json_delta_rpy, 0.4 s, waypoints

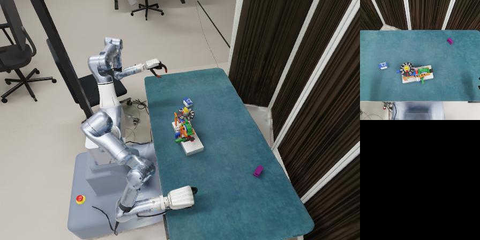R 339 -435 161, 38 54 -75, 89 1 46, 44, tips -24 93 113, -39 129 134, -34 77 77, -48 82 64, -65 80 58. L 342 431 213, 58 -44 -69, 81 21 55, 43, tips -4 94 122, 12 127 148, 13 82 72, 32 78 72, 49 80 66. Camera 225 -829 1142, 12 65 -75, 98 -19 -1

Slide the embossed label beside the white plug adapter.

{"right": {"position": {"x": 0.2, "y": 0.2, "z": 0.2}, "rotation": {"roll": 0.1, "pitch": 0.0, "yaw": 0.0}, "grip": 0.47, "thumb": {"thumb_x": 0.1, "thumb_y": 0.3, "thumb_z": -0.4}, "index": {"index_x": 0.0, "index_y": -0.4, "index_z": -0.1}, "middle": {"middle_x": 0.1, "middle_y": 0.0, "middle_z": -0.2}}, "left": {"position": {"x": -13.3, "y": 6.5, "z": 10.8}, "rotation": {"roll": 2.2, "pitch": -2.0, "yaw": -0.1}, "grip": 0.48, "thumb": {"thumb_x": -0.1, "thumb_y": 0.7, "thumb_z": -0.9}}}
